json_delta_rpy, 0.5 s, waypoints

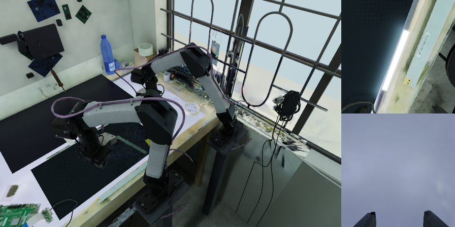R 383 -71 49, -1 1 -100, 21 -98 -1, 31. L 189 351 157, -1 0 -100, -94 -34 1, 39. Camera -330 493 856, 52 -51 -69, -70 -72 0

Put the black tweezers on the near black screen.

{"right": {"position": {"x": 41.8, "y": -133.4, "z": 8.6}, "rotation": {"roll": -0.3, "pitch": -3.0, "yaw": 3.6}, "grip": 0.34}, "left": {"position": {"x": -0.2, "y": -0.3, "z": -0.1}}}
